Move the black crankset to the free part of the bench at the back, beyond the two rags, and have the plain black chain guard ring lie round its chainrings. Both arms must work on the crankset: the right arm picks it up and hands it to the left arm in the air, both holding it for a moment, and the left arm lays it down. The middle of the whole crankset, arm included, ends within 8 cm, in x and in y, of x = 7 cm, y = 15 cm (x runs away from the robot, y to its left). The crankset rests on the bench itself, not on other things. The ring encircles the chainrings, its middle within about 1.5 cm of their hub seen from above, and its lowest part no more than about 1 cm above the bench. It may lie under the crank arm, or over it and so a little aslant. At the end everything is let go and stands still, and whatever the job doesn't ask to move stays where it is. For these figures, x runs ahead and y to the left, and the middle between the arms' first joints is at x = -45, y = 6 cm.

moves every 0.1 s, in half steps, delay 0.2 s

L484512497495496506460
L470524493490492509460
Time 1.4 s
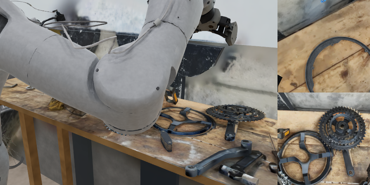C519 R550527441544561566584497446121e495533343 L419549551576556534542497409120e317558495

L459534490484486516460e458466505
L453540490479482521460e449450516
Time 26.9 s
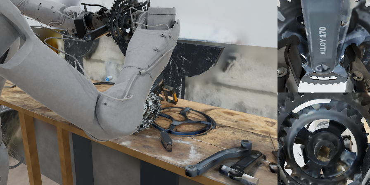C519 R488515496463500593501600500104e483557378 L483520490577504437513596523041e357495526

L496500501500500500468
L498500501500500500468
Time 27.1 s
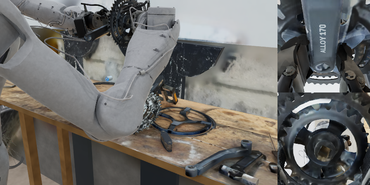C519 R488515496463500593501600500104e483557378 L483519490577504437514596523033e357495526

L498500501500500500468
hold
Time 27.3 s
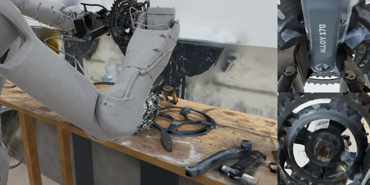C519 R488515496462500593501600500104e483557378 L482519490577504436514596523033e357495526

hold
R500500500500500500517
R500500500500500500517
R503500501500500500514
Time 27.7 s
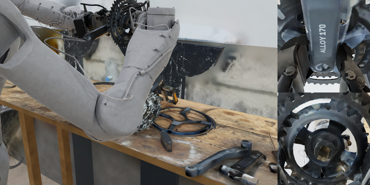C519 R488515496462500593501600500106e483557378 L482519490577504436514596523033e357495526

R507506502 L501494504
R507506502 L501492504
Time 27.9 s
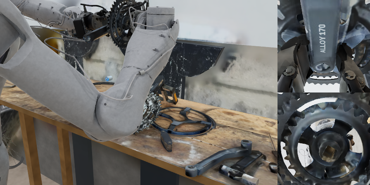C519 R487514495461499592501600501120e483557378 L482520490577505436513596523032e357495526

R506506500 L501494502
R506506500 L501494502
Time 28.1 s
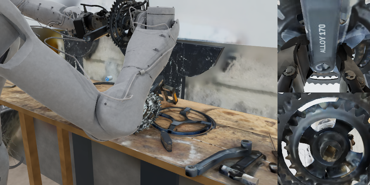C519 R487514496462499592501600501120e483557378 L482520490577505436513596523032e357495526

R504506501 L502494499
R502504499 L502494499
R512502492499502498500 L487498512498498501490
